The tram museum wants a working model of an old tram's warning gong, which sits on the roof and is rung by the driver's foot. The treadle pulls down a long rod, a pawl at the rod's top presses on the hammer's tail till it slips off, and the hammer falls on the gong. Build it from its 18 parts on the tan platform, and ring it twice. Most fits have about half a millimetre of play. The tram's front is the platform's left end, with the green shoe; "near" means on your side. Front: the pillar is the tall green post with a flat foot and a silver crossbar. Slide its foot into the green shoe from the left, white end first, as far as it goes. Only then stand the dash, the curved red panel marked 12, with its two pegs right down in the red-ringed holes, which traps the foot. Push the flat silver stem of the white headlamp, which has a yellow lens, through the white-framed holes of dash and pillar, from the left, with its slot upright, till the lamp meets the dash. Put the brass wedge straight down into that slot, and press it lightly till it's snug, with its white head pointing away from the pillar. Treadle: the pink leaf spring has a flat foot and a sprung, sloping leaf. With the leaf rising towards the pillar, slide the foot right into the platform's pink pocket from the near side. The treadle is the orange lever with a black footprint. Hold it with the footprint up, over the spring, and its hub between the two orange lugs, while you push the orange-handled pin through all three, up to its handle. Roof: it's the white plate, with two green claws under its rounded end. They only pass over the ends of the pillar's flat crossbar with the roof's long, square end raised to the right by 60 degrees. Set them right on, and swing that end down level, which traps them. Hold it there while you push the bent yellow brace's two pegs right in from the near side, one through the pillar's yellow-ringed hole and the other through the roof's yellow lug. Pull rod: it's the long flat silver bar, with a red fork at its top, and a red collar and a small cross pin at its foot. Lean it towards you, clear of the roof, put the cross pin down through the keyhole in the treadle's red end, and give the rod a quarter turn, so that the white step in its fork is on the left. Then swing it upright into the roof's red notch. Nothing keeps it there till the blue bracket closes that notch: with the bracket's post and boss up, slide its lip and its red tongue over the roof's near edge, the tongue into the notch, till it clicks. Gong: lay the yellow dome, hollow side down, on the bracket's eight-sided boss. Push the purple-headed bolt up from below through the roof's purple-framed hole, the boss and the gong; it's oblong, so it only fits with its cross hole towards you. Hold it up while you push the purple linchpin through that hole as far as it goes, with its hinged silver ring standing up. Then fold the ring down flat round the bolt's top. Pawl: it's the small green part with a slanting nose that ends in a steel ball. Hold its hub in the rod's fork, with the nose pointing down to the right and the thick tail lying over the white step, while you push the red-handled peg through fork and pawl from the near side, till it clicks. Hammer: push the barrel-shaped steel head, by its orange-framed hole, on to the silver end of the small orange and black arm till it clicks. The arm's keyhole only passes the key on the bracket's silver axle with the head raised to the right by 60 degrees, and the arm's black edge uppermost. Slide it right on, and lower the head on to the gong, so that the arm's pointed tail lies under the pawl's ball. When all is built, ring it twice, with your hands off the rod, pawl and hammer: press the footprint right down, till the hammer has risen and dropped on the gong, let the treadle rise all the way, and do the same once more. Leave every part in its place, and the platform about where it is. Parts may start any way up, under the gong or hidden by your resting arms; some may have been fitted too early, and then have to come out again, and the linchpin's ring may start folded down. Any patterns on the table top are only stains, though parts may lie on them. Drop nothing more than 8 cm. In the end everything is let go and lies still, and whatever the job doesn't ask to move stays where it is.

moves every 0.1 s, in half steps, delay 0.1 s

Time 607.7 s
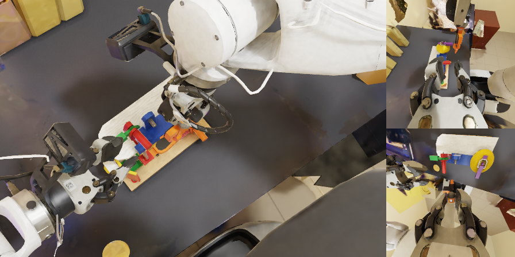C575 R494657294474595486563528572020e585577287 L473668284566539564571493430022e419624168

R499510502504480508490 L468526493488482503500
R498512503506470512490 L454538495482472507500
R500510500504480508490 L466526495488482506500
R500510500504480508490 L469526492488482503500
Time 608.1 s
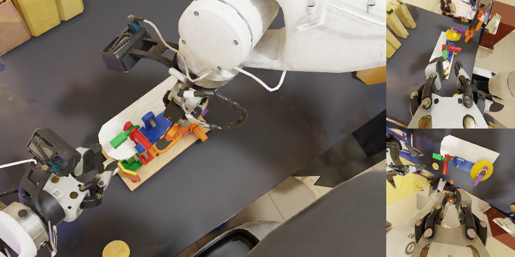C575 R494660295470594484550529582020e587579289 L465674283556547568580490441022e419624163

R496510502507470510490 L453538492484474505500
R499510502504480508490 L468528493488482503500
R497510500504480508490 L469526494486482505500
R498512503507472510490 L452538494482474507500
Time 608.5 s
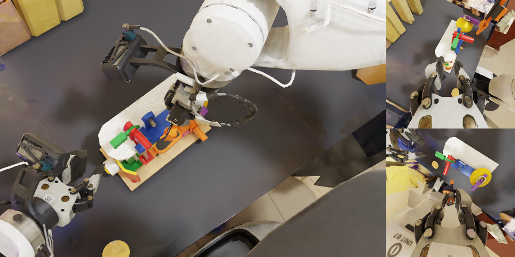C575 R493661295467593483533528590020e588580291 L457680282543557571589488456022e420624161

R499510502504480508490 L468526493489482504500
R500510500504480508490e510516520 L468528493488482503500
R498512503507472510490 L453538492482474507500
R498508499502480507490 L466528495486482505500
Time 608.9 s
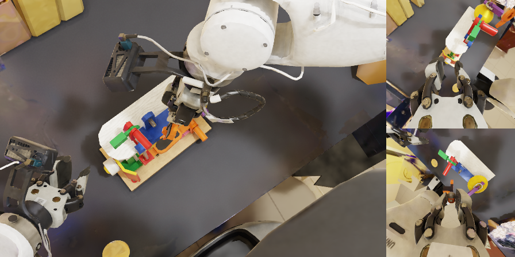C575 R493663296464591481513525596020e589583294 L448687281527566570596488474022e420624161

R497510500502480507490 L469526494488482503500
R495512504506470512490 L452538494482474507500
R498508503504480508490 L466528495488482506500
R499508502504482508490 L469528494488482506500
